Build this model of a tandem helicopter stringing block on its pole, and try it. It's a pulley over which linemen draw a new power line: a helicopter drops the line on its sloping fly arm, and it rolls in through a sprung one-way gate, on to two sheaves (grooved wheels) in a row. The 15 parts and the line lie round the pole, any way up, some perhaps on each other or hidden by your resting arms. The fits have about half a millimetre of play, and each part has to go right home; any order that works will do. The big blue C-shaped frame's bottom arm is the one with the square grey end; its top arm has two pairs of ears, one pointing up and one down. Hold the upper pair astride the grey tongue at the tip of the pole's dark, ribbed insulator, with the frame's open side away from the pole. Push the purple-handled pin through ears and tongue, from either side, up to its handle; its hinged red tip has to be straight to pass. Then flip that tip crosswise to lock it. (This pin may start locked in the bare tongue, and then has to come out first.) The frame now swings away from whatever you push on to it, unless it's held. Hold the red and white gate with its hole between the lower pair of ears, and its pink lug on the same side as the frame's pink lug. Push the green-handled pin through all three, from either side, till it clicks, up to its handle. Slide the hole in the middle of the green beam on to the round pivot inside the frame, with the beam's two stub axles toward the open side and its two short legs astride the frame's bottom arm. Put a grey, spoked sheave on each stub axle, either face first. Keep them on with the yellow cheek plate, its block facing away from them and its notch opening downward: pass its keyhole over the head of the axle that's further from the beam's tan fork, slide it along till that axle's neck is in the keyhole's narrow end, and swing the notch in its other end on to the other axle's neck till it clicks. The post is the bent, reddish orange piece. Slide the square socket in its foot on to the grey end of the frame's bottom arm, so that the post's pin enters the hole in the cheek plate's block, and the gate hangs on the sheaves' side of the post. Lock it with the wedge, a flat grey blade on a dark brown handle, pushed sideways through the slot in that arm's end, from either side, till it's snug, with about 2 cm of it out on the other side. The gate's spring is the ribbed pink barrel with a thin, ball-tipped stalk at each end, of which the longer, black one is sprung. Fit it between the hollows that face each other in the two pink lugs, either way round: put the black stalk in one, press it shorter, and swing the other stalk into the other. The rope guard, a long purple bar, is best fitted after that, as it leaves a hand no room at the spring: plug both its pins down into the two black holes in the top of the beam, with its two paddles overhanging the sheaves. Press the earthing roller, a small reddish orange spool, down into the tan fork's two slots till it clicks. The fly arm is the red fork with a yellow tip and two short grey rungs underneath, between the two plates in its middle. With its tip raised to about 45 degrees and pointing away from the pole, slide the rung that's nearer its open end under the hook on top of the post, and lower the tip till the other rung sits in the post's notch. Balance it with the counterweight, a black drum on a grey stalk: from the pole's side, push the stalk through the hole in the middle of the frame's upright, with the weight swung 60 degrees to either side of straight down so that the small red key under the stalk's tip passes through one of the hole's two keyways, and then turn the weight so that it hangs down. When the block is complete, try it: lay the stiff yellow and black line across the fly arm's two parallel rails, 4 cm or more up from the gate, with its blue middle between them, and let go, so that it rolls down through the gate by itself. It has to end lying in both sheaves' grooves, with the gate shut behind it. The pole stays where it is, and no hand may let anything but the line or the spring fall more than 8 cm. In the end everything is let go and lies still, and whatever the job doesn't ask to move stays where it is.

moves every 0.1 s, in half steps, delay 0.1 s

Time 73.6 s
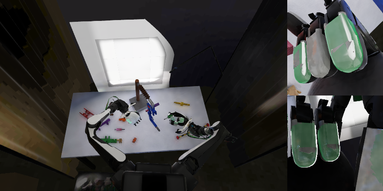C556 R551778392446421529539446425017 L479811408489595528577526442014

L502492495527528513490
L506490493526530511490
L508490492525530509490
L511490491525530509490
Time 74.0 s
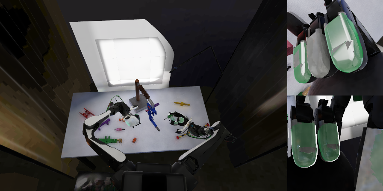C556 R551778392446421529539446425017 L479810407489587548561544434013

L511490491525530509490
L517486489526532506490
L521486487526532506490
L523484484525532507490
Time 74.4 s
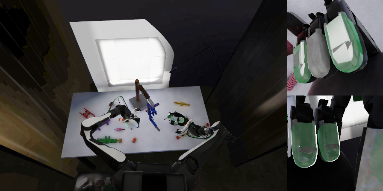C556 R551778392446421529539446425017 L481808405496576565543560432013

L528484484524532505490
L532482482523534503490
L533482482525534503490
L535480481525532503490
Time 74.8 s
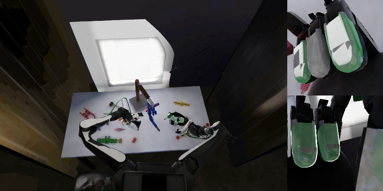C556 R551778392446421529539446425017 L486805403510564576525573436013

L538480477523532503490
L542480476523534503490
L544478475525536503490
L546476474524534501490
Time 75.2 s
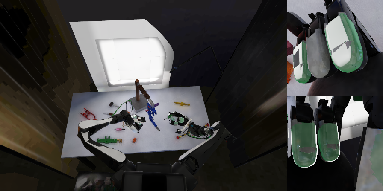C556 R551778392446421529539446425017 L493801399526551582508583446013

L547476472524534501490
L550474470523534499490
L552472469523536499490
L553472467523536499490
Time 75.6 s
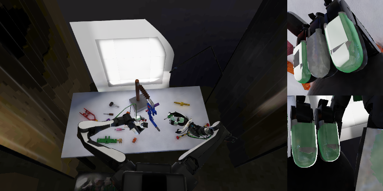C556 R551778392446421529539446425017 L501796394545537581496592460013

L553472467523534499490
L556470463523534499490
L556470463523536499490
L560468462524536496490
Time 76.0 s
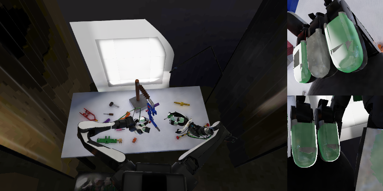C556 R551778392446421529539446425017 L510791389563524574488597478013

L559468464524534496490
L556468463523532497490
L548472469520526496490
L541478474516522497490
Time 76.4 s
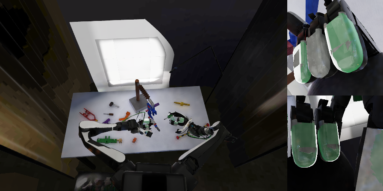C556 R551778392446421529539446425017 L520785383578512562486599498013

L525488483510514498490
L532480478514518496490
L545470472523526497490
L537478476516520497490
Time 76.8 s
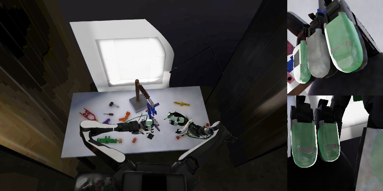C556 R551778392446421529539446425017 L525781380585505553487599510013

L520490485506508498490
L506500493
hold
L503502497
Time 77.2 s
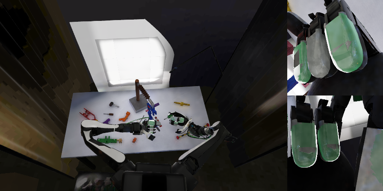C556 R551778392446421529539446425017 L529779378588501548490598516013

L503500497
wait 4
L493492509
L484484520502500504490
L487486521
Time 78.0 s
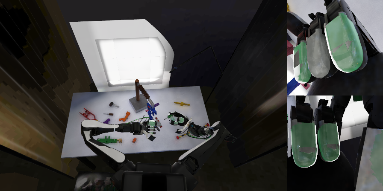C556 R551778392446421529539446425017 L529778377589502546489598516013

L491492515
L494498507
L496498506
L496498506
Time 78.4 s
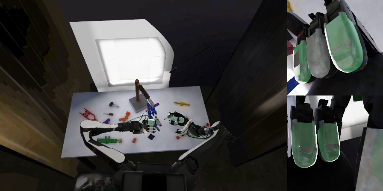C556 R551778392446421529539446425017 L528777378589502546489598517013

L498500505
L497500503
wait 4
L499498503
L498498505
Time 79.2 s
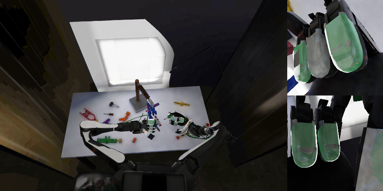C556 R551778392446421529539446425017 L528777379588503547488598517013

L497494508
L497492508
L498490510
L496490510
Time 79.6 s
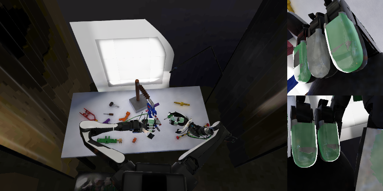C556 R551778392446421529539446425017 L528776379589502546489598517013

L497492508
L498496505
hold
hold
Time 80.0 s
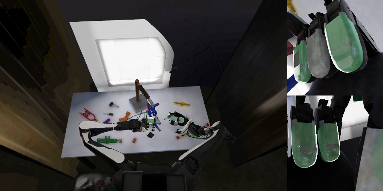C556 R551778392446421529539446425017 L527775381588502547489598517013

hold
L499490507500498496490
L497480512500496494490
L497482512
L499492507
hold
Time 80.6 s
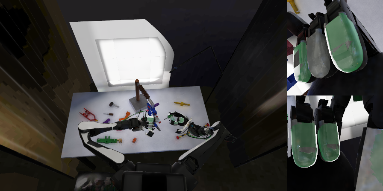C556 R551778392446421529539446425017 L527772382588501548491598516013

hold
hold
L499498498
L501498497
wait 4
R480490519513498505490
R465480534524496510490
R458476539527498513490
R459476532523498512490
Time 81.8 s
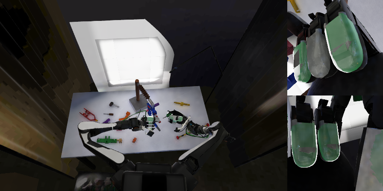C556 R548777396447418522540453421017 L527772382587500549491598516013

R463480524515498511490
R469482520514498507490
R476484515511498506490
R481488512509498507490
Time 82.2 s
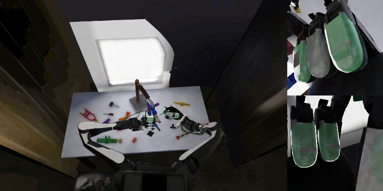C556 R543773400451414512543464417017 L527772382587500549491598516013

R484490509509498505490
R483492507508498503490
R484490509508500503490
R487490510506500504490
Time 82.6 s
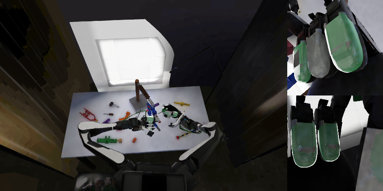C556 R540772402453412508544469416017 L527772382587500549491598516013

R490492507
R494496502
hold
hold
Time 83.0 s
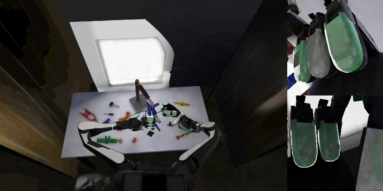C556 R538771403454411506545471415017 L527772382587500549491598516013

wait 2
R494498500503500501490
R488498498505500502490
R488498498
R493498499
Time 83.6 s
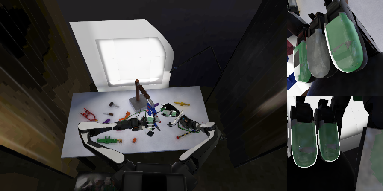C556 R537771403454411504545473415017 L527772382587500549491598516013

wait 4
R503498501
R497500499
R494500496
R491500495
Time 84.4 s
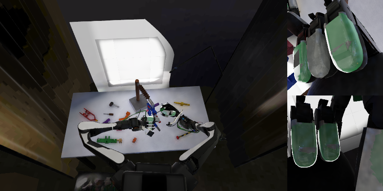C556 R537771403455411504545474415017 L527772382587500549491598516013

R491500493
R489500494
R488500492
R491500495
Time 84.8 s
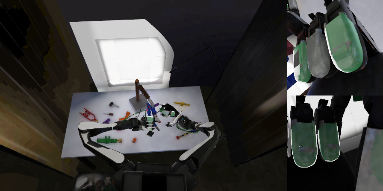C556 R535770402455411503545474414017 L526772383587501549490598516013

R497500497
hold
hold
R493500494
R488500492503500501490
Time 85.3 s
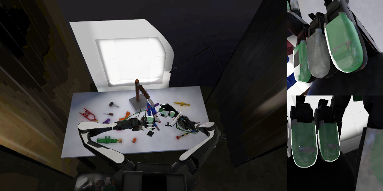C556 R534770402455411504545474414017 L526772383587501549490598516013

R485500491
R485502491502500504490
R483502490502498506490
R485502489
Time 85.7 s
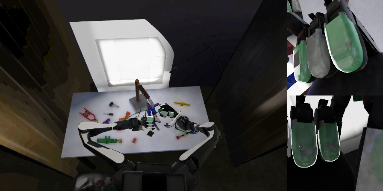C556 R533770401456410502544476414017 L526772382587501549490598516013

R491502493
R494500496
R497500497
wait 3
R492502497
R488502492
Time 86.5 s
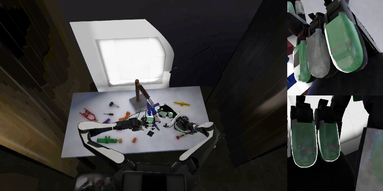C556 R531770400457410502545477414017 L526772382587501549490598516013

R488502492
R486500493
R486500493
R489500494
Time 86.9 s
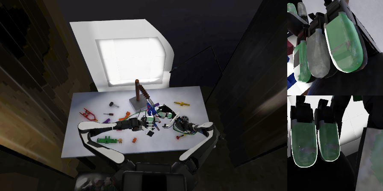C556 R529770399457410501545478414017 L526772382587501549490598516013

R494500496
hold
hold
hold
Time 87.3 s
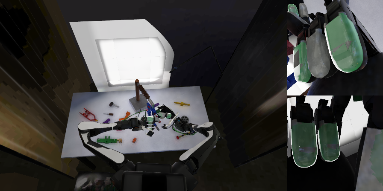C556 R528770398457410502545477414017 L526772383587501549490598516013

L500500500500500500529
L500500500500500500529
L500500500502500499521
L500500500501500502513
L499502498500500500509
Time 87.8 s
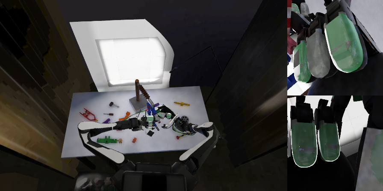C556 R528770398457410502545477414017 L526772383587500549491598517030

L497502499500500500507
L498500501500500500505
L500500500500500500505
hold
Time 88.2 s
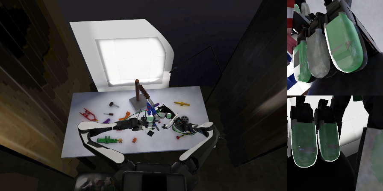C556 R528771398457410502545477414017 L527772383587499549491598517033

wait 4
R500500500500500500529 L493512477
R500500500500500500529 L485522454
R500500500500500500521 L469536446504504509500
R506500508498504501514 L458542452512508519500
R508500510500504500509 L451542475518508527505
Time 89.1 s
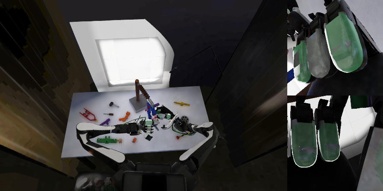C556 R527771397457410501547477414032 L523776376588501548488597521034

R507500506500502500507 L449540491520510531505
R516526502500502500505 L444538502522510532505
R529552501499500498505 L441538505521510535505
R528562499499500498505 L440540501519510535506
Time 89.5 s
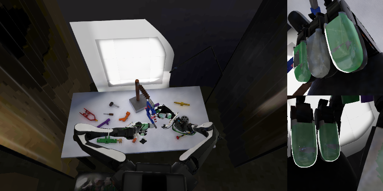C556 R529771398459409500546479414035 L513784375590512542471588537034

R519562494 L439538500519510535505
R508538492 L436538497516512537506
R500520494 L435538495516512537505
R497508497 L432536494515510535506
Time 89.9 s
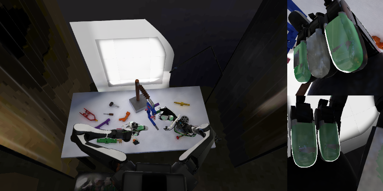C556 R533780398457410501545478414036 L502791375588529537455573551036

L431536490511512537506
L429534486509514537506
L428532489512514538505
L427530487510514539506
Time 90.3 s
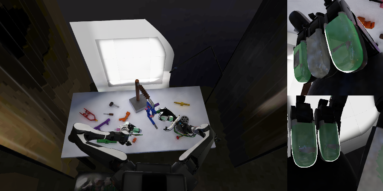C556 R533781398457410501545478414036 L489798373582547532444555562037

L428528483507514538506
L428526483507516536506
L427524481505516537505
L425522482505518537506
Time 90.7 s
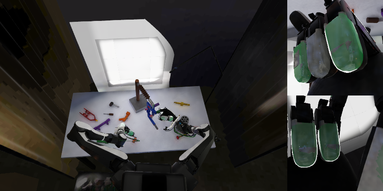C556 R533781398457410501545478414036 L475803371571565527440535572039

L427518481505518537506
L425516482503518538506
L427514481503520538505
L427512481502522536506
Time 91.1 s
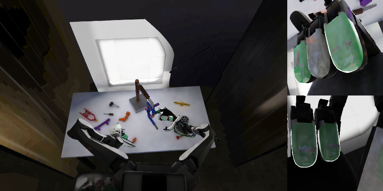C556 R533781398457410501545478414036 L461807367556581521444518581041

L427512481501522534506
L429510480500522535505
L429508482500524535505
L432506483500526535505
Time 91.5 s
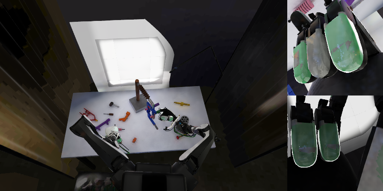C556 R533781398457410501545478414036 L449809363539591513456506590042

L432504483500526535500
L437506483498526531500
L441506484496528528500
L461504490497518519500
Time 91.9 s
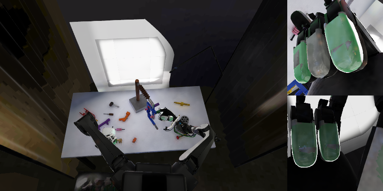C556 R533781398457410501545478414036 L437810360520598507474499596043

L466504491498516516500
L468502492497518514500
L464504491497518514500
L476502495498512512500
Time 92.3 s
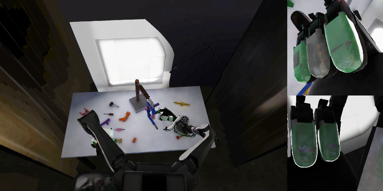C556 R533781398457410501545478414036 L431810358510599504487498599043

L479502496499510509500
L484504494498512505500
L482504493497512508500
L482504494497512508500
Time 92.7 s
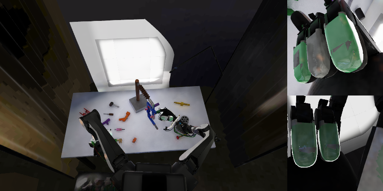C556 R533781398457410501545478414036 L427810357505600502495498600043

L483504496499512507500
L482504494499510507500
L488502497500506504500
L495502498
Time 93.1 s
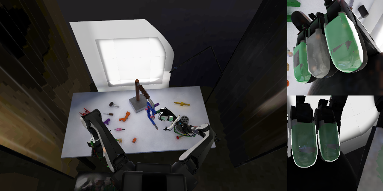C556 R533781398457410501545478414036 L425811356501600501502499600043

hold
hold
hold
L524510511
L549520525497500499500
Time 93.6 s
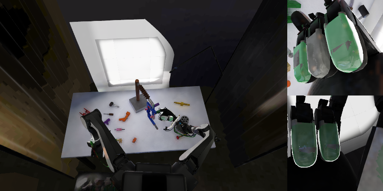C556 R533781398457410501545478414036 L424811356499600501503499600043

L561522526497500493500
L552534519499500492500
L540546518
L529538507
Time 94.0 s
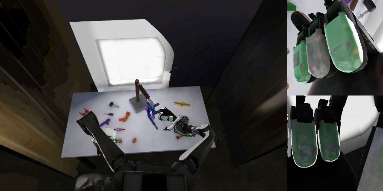C556 R533781398457410501545478414036 L432816361499600500504500600043

L515530505
L504532500
L501524502500500500491
L502514499500500500491
